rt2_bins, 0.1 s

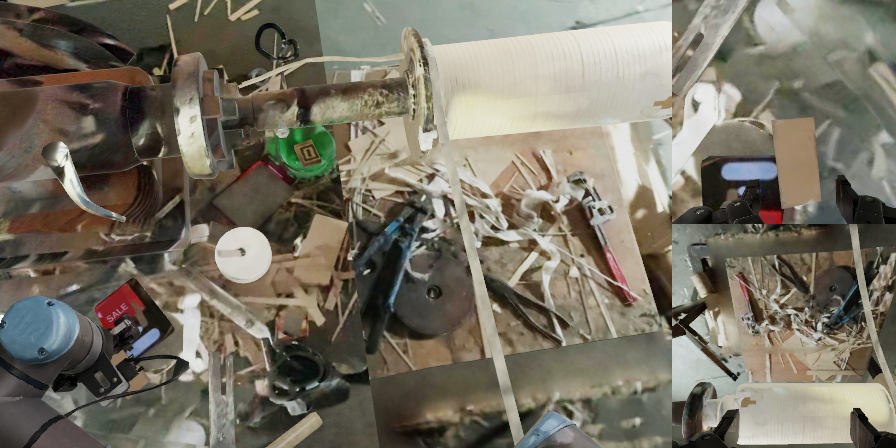R 372 -463 442, 50 -1 -87, 2 100 0, 88. L 336 326 74, 6 4 -100, -58 82 0, 62. Camera 123 -5 1153, 34 -4 -94, -11 -99 0

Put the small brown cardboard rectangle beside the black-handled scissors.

0 128 128 128 128 128 128 0 120 123 123 130 126 135 74
